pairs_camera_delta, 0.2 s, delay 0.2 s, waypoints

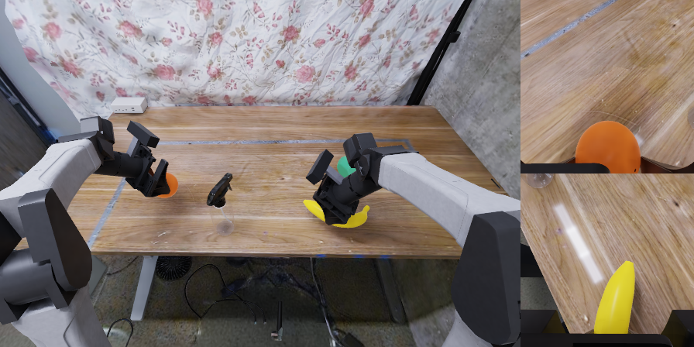R 190 115 658, -42 44 80, 49 -63 60, 35. L -285 31 699, 48 11 87, 74 49 -47, 69. Camera 632, -1 -68 -73

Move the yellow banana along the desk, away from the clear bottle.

R: position x=+56 y=+2 z=+21 rotation rx=-0.4 ry=+7.6 rz=+7.6 grip=-24 | L: position x=+50 y=+29 z=-20 rotation rx=+0.1 ry=+12.5 rz=+11.4 grip=-25
